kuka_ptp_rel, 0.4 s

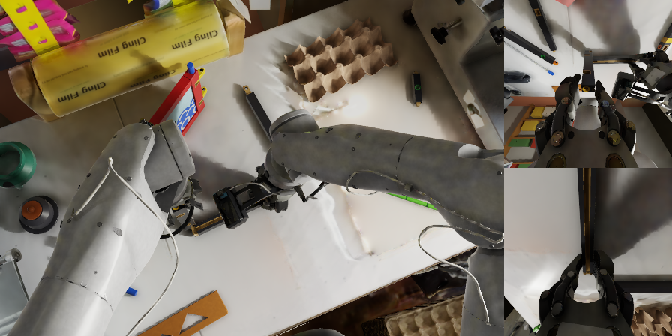R joints 44 -71 -60 -91 2 -39 23, 440 -123 13, -1 26 -97, 100 5 0, 19. L joints 127 91 -129 -73 -82 37 -62, 452 32 159, 0 -1 -100, 4 -100 1, 24. Camera 200 2 1063, 28 -12 -95, -39 -92 0

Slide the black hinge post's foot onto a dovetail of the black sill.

R: GRIP(4.1)
L: PTP_REL {A1 -0.46, A2 0.71, A3 0.76, A4 -0.10, A5 -0.51, A6 -0.58, A7 0.04}
L: GRIP(8.2)
